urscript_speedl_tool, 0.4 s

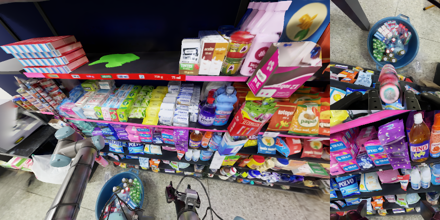R 22 659 121, -10 67 73, 96 26 -11, 87. L -569 750 320, 0 100 0, -100 0 -3, 33. Camera 1773, -6 70 71, 100 8 0

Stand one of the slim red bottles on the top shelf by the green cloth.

speedl(in_tool([0.077, -0.262, 0.124, 0.51, 0.02, -0.22]), a=5) # right
rq_move(1) # right
speedl(in_tool([0.000, 0.000, 0.000, 0.00, 0.00, 0.00]), a=5) # left
rq_move(255) # left
